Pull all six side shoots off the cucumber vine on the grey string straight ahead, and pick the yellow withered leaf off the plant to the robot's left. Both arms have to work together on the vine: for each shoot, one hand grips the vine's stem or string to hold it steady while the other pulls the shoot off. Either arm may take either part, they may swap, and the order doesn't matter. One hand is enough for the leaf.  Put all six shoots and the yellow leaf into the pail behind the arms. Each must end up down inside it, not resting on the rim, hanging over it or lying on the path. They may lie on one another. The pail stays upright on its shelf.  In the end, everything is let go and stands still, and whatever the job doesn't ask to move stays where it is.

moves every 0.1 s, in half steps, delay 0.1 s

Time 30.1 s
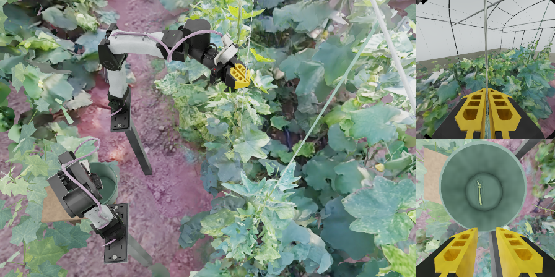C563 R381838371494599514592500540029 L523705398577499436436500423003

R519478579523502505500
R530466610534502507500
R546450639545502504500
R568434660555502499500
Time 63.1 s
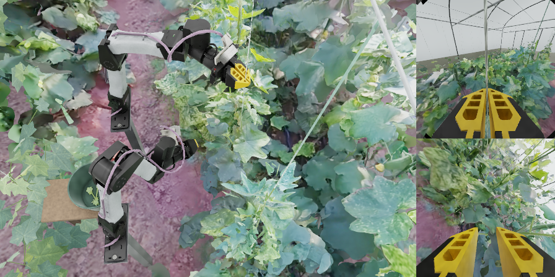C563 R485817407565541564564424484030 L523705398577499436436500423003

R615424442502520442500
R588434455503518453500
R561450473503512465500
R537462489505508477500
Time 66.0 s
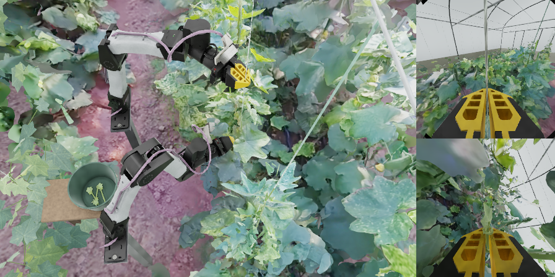C563 R518811410580520557539411477004 L523705398577499436436500423003

R501510498
R501510498
R501510498
R495506503
R491502510
R483494520
R474486529
R452472525
R428456523
R406444518
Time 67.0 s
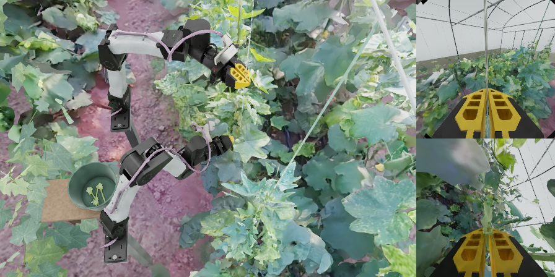C563 R514810412579523556541411479004 L523705398577499436436500423003

R407434508
R442444498
R470466495
R487484494
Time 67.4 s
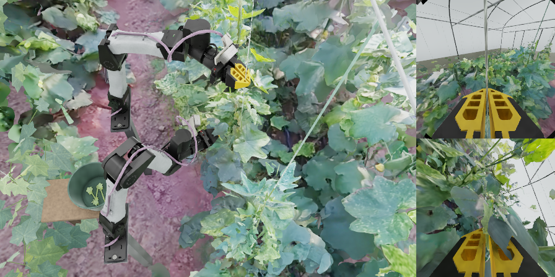C563 R504802414578522558541411479004 L523705398577499436436500423003

R490492493
R487488496
R487486496
R488484498
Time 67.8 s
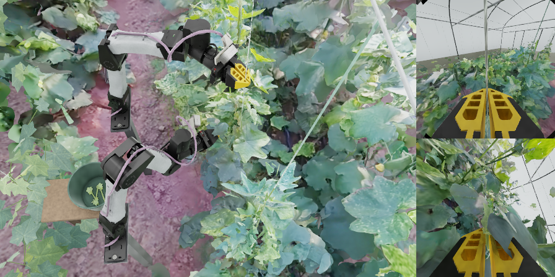C563 R504804413579524556542411480004 L523705398577499436436500423003

R493480502
R497486503
R499494502
hold
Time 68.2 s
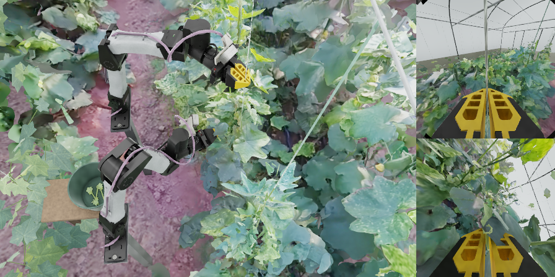C563 R503801413579523557541411479004 L523705398577499436436500423003

hold
R471508493496498505497
R444518486494498511497
R424524482491498514497
R422526481490498520497
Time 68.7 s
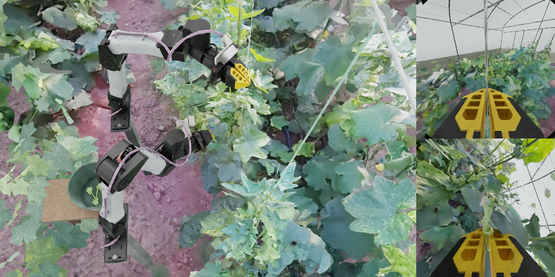C563 R495803411577526558544412481004 L523705398577499436436500423003

R423532478486500523497
R427536472484500524497
R423544471481500526497
R422550469481502527497
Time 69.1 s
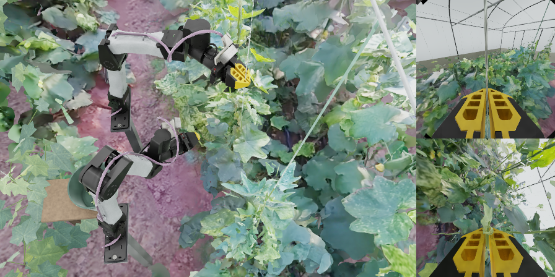C563 R482804409573536558552416486004 L523705398577499436436500423003

R422552469479502527497
R422554467479502527497
R421552464478502529497
R422554462476502528497
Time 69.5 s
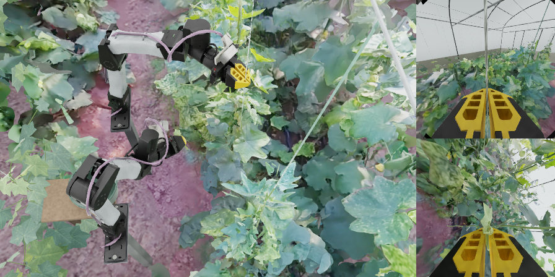C563 R468808406567547557562422493004 L523705398577499436436500423003

R420554462476502528497
R419556459476504528497
R421556458474504528497
R422554456474504528497
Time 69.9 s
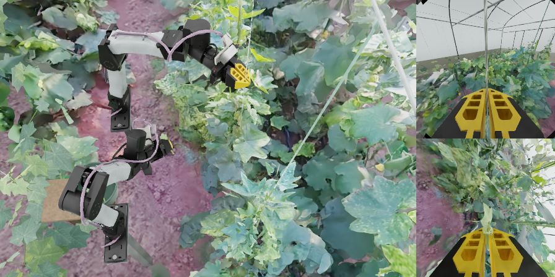C563 R454812403559559555571429500004 L523705398577499436436500423003

R422552454475504526497
R422552454475504526497
R421552452475504526497
R422552450475504526497
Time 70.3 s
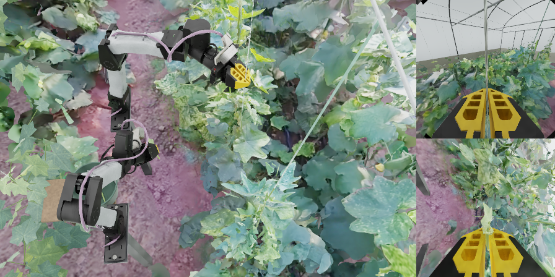C563 R441817400550570551579439506004 L523705398577499436436500423003

R423546452476506524497
R425544453476506524497
R424542455476506524497
R427536460476506522497
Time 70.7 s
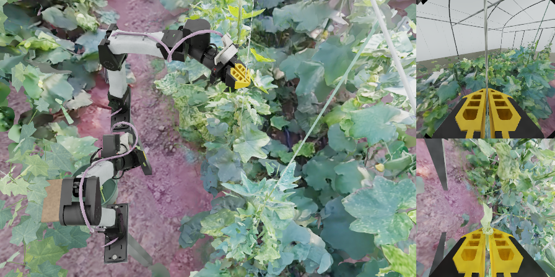C563 R427823395541579545585449513004 L523705398577499436436500423003

R423534465478504524497
R420534466477504526497
R421538464475504526497
R419540464475504526497
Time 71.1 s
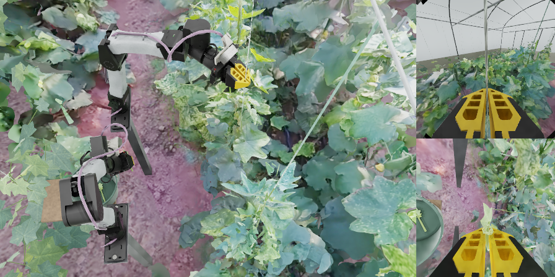C563 R415826391531586541590460516004 L523705398577499436436500423003

R417540463475502526497
R417538463475502526497
R417536465475502526497
R417534465476504524497
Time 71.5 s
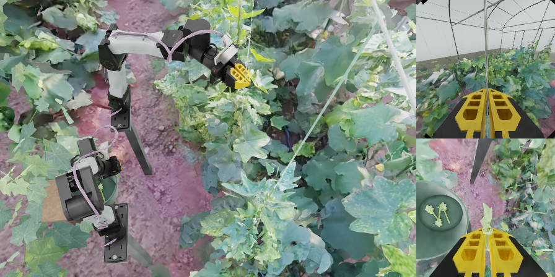C563 R401831387520592534594472521004 L523705398577499436436500423003

R417534465476502524497
R417536463474502523497
R417536463474502523497
R419534466474502523497
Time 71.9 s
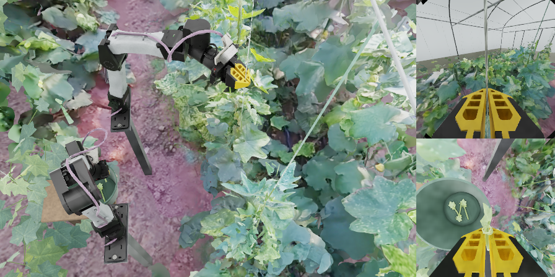C563 R388835384508596527596485524004 L523705398577499436436500423003

R422542469476502522497
R423552471479502519497
R426558474482502517497
R439570481486502512497
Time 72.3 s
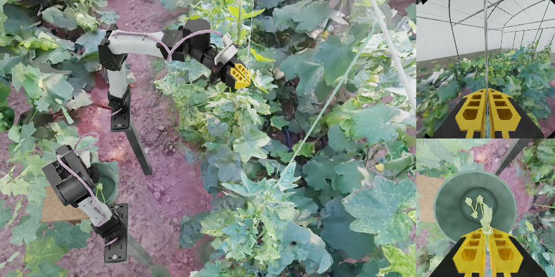C563 R376842379500598519597495526004 L523705398577499436436500423003

R453578489491504510497
R462582494494504506497
R473588498496502505497
R484590499
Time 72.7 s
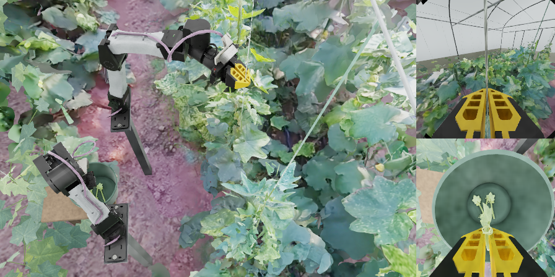C563 R371854377497599516597499524004 L523705398577499436436500423003

R491592501
R494584498
R494576498
R494550500497498501527
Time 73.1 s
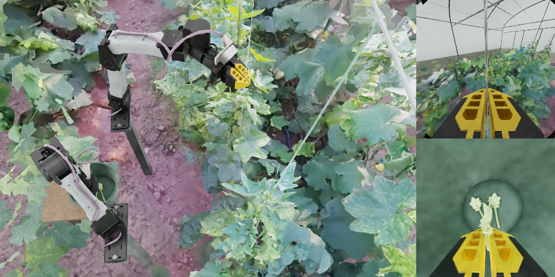C563 R370866377497599516597499523004 L523705398577499436436500423003

R494530500497498501527
R495516496496498501519
R501514490492498498500
R507516485491498495500
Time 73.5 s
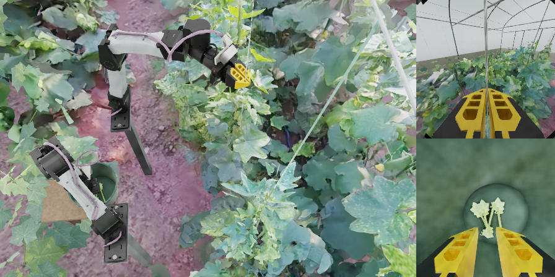C563 R369868379495598519597501523029 L523705398577499436436500423003

R510516482491498495500
R510476480489498494500
R510432482491498495500
R514394481
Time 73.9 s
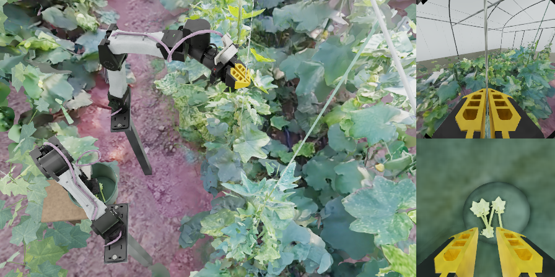C563 R370867377497599515597500524029 L523705398577499436436500423003

R519374479
R548392448495498496500
R573416423490500493500
R591434405487500489500
